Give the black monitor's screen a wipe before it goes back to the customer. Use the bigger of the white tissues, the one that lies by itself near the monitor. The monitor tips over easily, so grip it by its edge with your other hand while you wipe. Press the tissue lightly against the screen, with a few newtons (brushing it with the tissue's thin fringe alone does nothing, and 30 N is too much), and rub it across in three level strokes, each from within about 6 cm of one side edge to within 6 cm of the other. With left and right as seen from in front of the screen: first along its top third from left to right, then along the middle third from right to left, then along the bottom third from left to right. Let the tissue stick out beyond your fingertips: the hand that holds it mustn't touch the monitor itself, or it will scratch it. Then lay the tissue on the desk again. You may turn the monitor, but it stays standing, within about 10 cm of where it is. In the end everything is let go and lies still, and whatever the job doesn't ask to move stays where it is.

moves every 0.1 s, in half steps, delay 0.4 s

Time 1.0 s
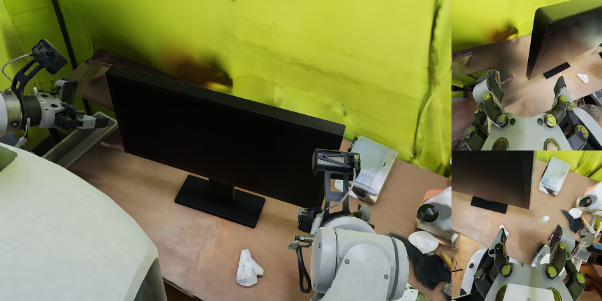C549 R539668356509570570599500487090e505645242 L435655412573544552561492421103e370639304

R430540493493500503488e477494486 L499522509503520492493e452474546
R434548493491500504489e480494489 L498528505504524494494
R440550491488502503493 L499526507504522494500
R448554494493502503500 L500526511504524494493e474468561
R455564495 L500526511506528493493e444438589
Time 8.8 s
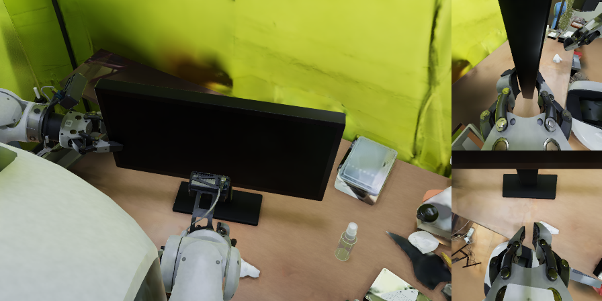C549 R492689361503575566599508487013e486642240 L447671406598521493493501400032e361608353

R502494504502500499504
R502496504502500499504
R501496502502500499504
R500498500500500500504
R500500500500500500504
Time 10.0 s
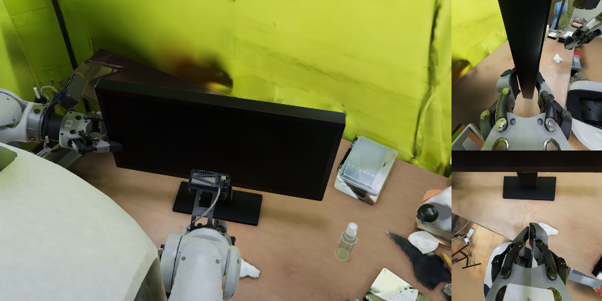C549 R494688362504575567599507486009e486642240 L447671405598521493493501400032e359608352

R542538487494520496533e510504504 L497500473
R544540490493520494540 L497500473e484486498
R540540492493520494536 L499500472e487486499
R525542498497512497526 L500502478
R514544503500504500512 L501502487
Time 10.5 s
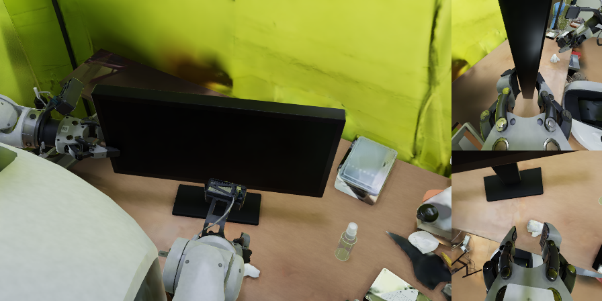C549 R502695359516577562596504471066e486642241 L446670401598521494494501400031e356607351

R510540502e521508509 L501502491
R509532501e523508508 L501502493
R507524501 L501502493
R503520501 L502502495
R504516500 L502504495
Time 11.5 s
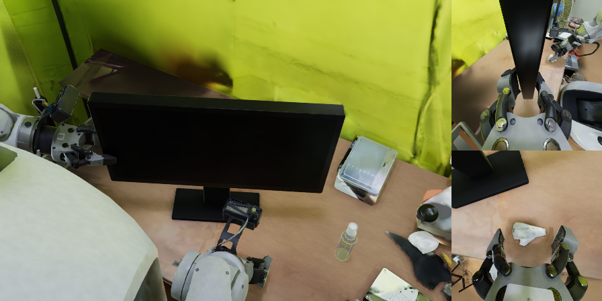C549 R509710359523578558593501463105e489644245 L446670397598521494494501400031e352605350

R503504501 L502504495e505494507
L502504495
L502504495
L502504495
L502504495
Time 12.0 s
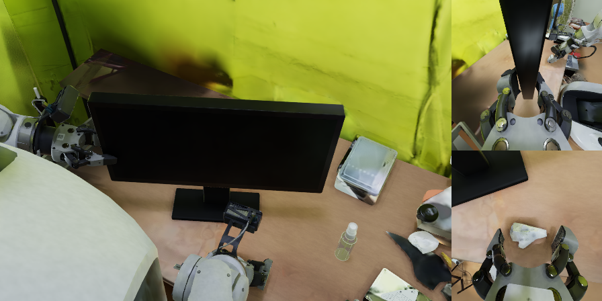C549 R509713359523578558593501463105e489644245 L446670397598520494494501400031e353604350

L502504495
L502504495
L502504495
L502504495
L502504495
L502504495
L502504495
R498504501498500501495 L502504495
R496506502496500500495 L502504495
R496504502498500501494 L502504495
R497500503500500500494 L502504495
R498500501500500500494 L502504495
R497500499500500500494 L502504495
R497500499500500500494 L502504495
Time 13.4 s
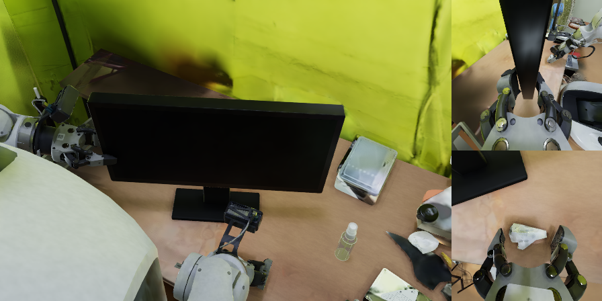C549 R509714359523579557593500462100e489644246 L446670397598520494494501400031e353604350

R497500499500500500494 L502504495
R497500499500500500494 L502504495
R497500499500500500494 L502504495
R497500499500500500494 L502504495
R500500500500500500494 L502504495
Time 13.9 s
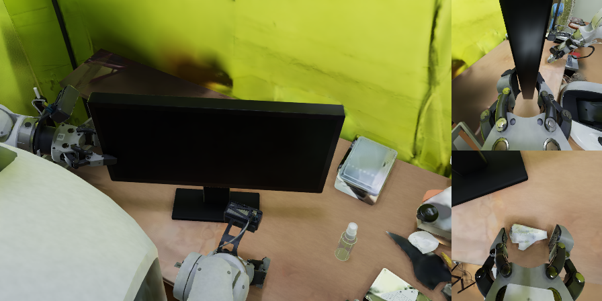C549 R509714360523579557593501462090e489644246 L446670397598520494494501400031e353604350

R500500500500500500494 L502504495
R500500500500500500494 L502504495
R500500500500500500494 L502504495
R500500500500500500494 L502504495
R500500500500500500494 L502504495
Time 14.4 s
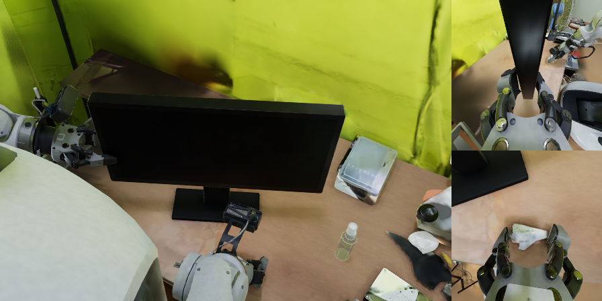C549 R509714359523579557593501462080e489644246 L446670397598520494494501400031e353604350

R500500500500500500494 L502504495
R500500500500500500494 L502504495
R500500500500500500494 L502504495
R500500500500500500494 L502504495
R500500500500500500494 L502504495
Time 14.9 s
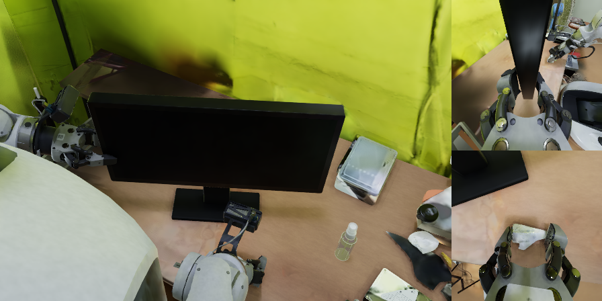C549 R509714359523579557593501462070e489644246 L446670397598520494494501400031e353604350

R500500500500500500494 L502504495
R500500500500500500494 L502504495
R500500500500500500494 L502504495
R500500500500500500494 L502504495
R500500500500500500494 L502504495
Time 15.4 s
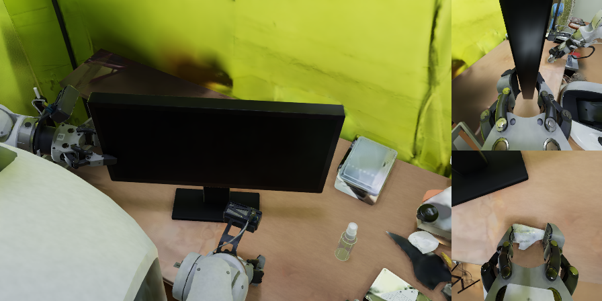C549 R509714359523579557593501462061e489644246 L446670397598520494494501400031e353604350

R500500500500500500494 L502504495
R500500500500500500494 L502504495
R500500500500500500494 L502504495
L502504495
L502504495
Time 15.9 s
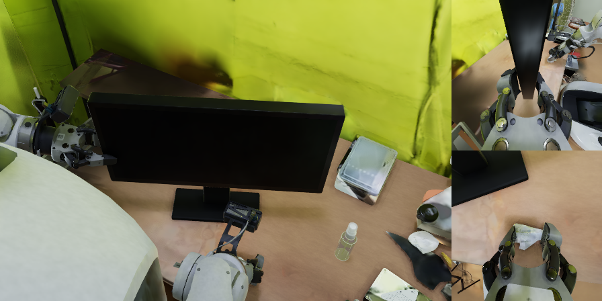C549 R509714360523579557593501462052e489644246 L446670397598520494494501400031e353604350

L502504495
R500500500500500500507 L502504495
L502504495
L502504495
L502504495
L502504495
L502504495
L502504495
L502504495
L502504495
L502504495
L502504495
L502504495
L502504495
L502504495
L502504495
L502504495
L502504495
L502504495
L502504495
L502504495
L502504495
L502504495
L502504495
L502504495
L502504495
L502504495
L502504495
L502504495
L502504495
L502504495
L502504495
R500500500500492500500 L502504495
R501500502500484500500 L502504495
R504500500498474501500 L502504495
R506500500497466499500 L502504495
R511500500499464498500 L502504495
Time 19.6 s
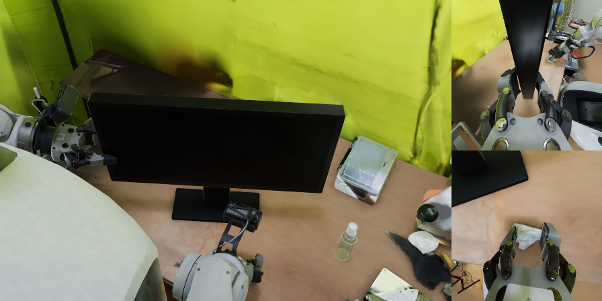C549 R508714360522579558593501464050e491644246 L446670397598520494494501400031e353604350

R513500499501464497500 L502504495
R513500499501464497500 L502504495
R515500500500464496500 L502504495
R515500500500464496500 L502504495
R515500500499464498500 L502504495
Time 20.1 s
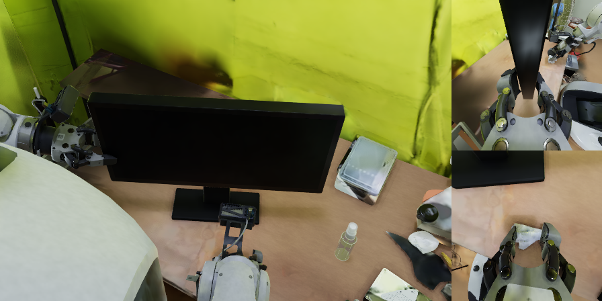C549 R507714360502579561600502493050e500645244 L446670397598520494494501400031e353604350

R513500499499464498500 L502504495
R515500500500464496500 L502504495
R513500501501464497500 L502504495
R513502499499464498500 L502504495
R513502499499464498500 L502504495
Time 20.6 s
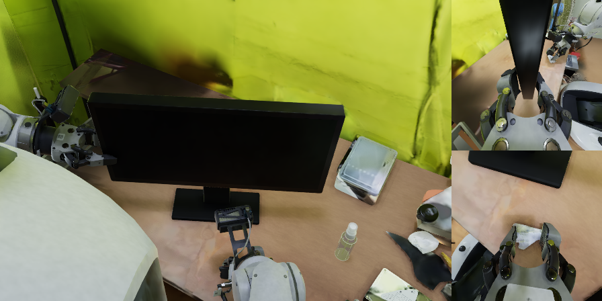C549 R507714359482579559596502527050e514645245 L446670397598520494494501400031e353604350

R513500499501464497500 L502504495
R514500498500464496500 L502504495
R512502497498464496500 L502504495
R513502499499464498500 L502504495
R514500498501464497500e569472540 L502504495
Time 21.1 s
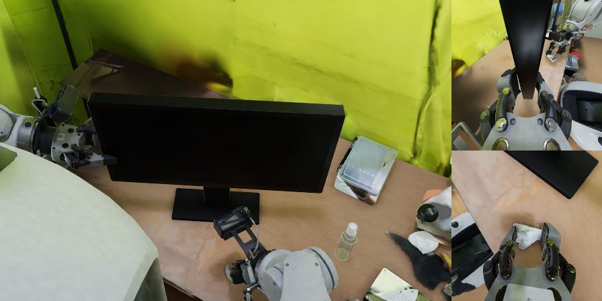C549 R507713358463578550582501558050e526643250 L446670397598520494494501400031e353604350

R516500497501464497500e575466544 L502504495
R519502494500462496500 L502504495
R518502497500462496500 L502504495
R516502497498464496500 L502504495
R516500497498464496500 L502504495
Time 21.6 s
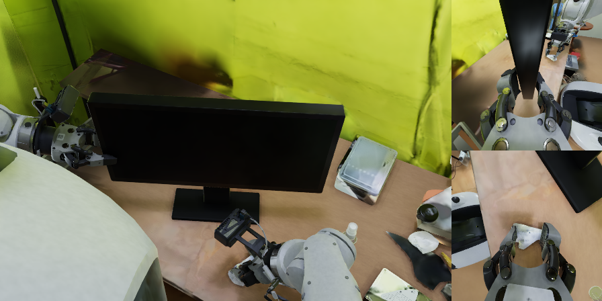C549 R507713356448578536558501582050e538639259 L446670397598520494494501400031e353604350

R522500495500462496500 L502504495
R525502498500470494500 L502504495
R524502501500478494500 L502504495
R516502502500488496540 L502504495
R512500502500496496540 L502504495
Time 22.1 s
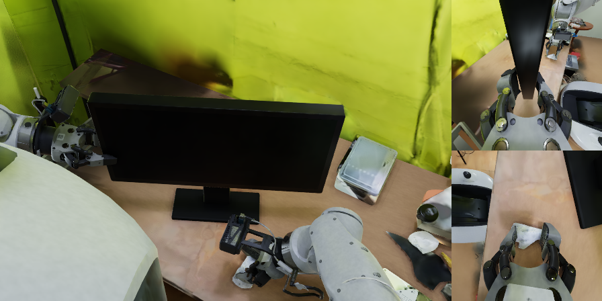C549 R507713354438577517527501596050e551630271 L446670397598520494494501400031e353604350

R506500500501500497533 L502504495
R504498500500500500513 L502504495
L502504495
L502504495
L502504495
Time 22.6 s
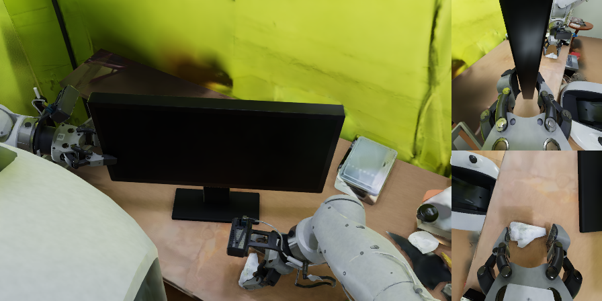C549 R510714354440579511518500598090e555624279 L446670397598520494494501400031e353604350

L502504495
R502474499 L502504495
R501450497 L502504495
R506460500502514499500 L502504495
R506484500501530497500 L502504495
R503500492500536500500e521486458 L502504495
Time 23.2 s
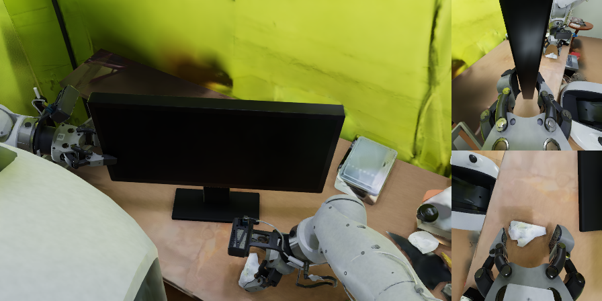C549 R510712354439579510518501598093e556623278 L446670397598520494494501400031e353604350

R500500489499536503500e521484463 L502504495
R507502486497534499495 L502504495
R502500490499534498495 L502504495
R500498489500536500494 L502504495
R500498489499536503500 L502504495
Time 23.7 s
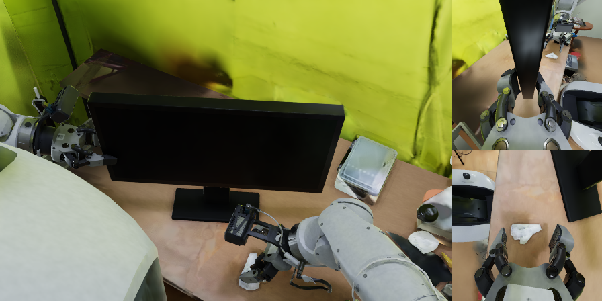C549 R511706355444578526542500591093e562619270 L446670397598520494494501400031e353604350

R500500489498534501500 L502504495
R501500491500534500500 L502504495
R498498490501536502495 L502504495
R499500487499536503495 L502504495
R497498488498534501495 L502504495
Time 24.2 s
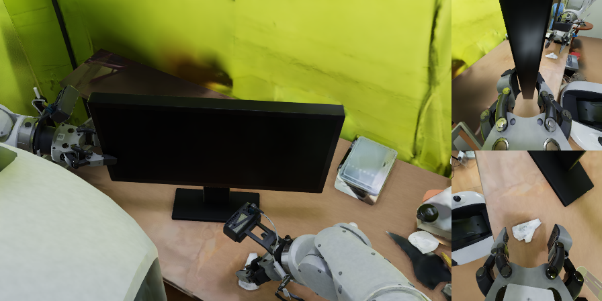C549 R512706355456579543570499572087e563618262 L446670397598520494494501400031e353604350

R499498492498536501500 L502504495
R497498493501536502500 L502504495
R494498492501534502500e479524476 L502504495
R490498491499534503495e474526479 L502504495
R491498495500536504495 L502504495
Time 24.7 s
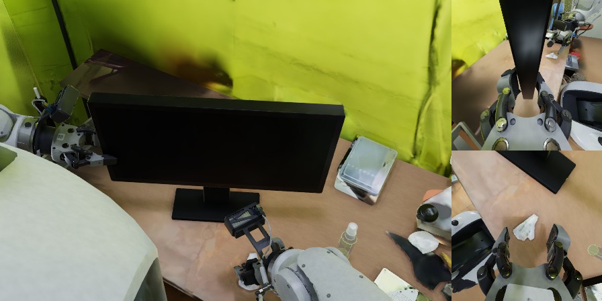C549 R513705355473578556590499544081e562620255 L446670397598520494494501400031e353604350

R491498495502536504494 L502504495
R493498494501536502500 L502504495
R491498495501534502500 L502504495
R492496497501534502500 L502504495
R494498496499536503495 L502504495
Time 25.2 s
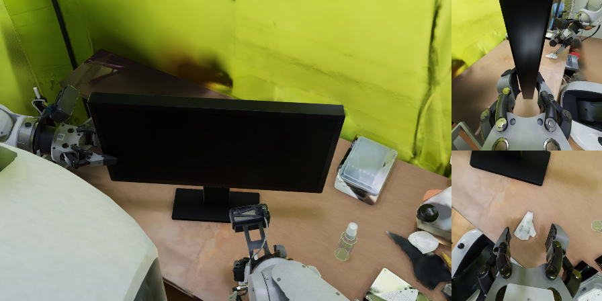C549 R514704354493578563599499512076e557625252 L446670397598520494494501400031e353604350

R492498497502536504495 L502504495
R492496497502534504495e442540486 L502504495
R492498497501532502500e435542484 L502504495
R491502495500526504500 L502504495
R491504495499518503500 L502504495
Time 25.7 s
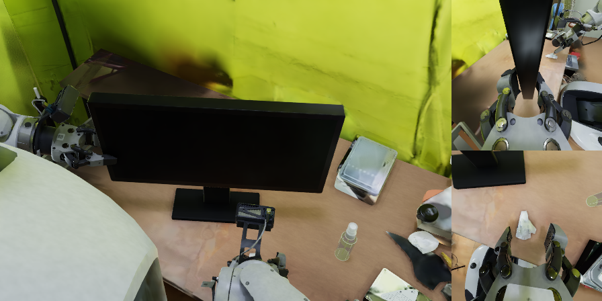C549 R515703354514577562598499479070e549632251 L446670397598520494494501400031e353604350

R498502496500510500500 L502504495
R496502500e480510489 L502504495
Re484506487 L502504495
R498504496 L502504495
R498502496 L502504495
